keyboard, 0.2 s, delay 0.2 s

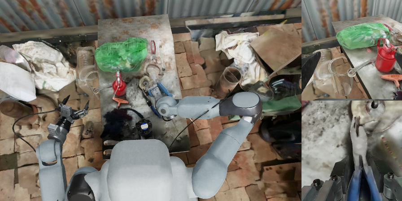R -1 1250 473, -28 84 46, 85 -1 53, 32. L -353 1047 398, 25 27 93, 96 2 -27, 101. Camera 1276, 0 94 34, 100 0 0

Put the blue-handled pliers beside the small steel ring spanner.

R> f6
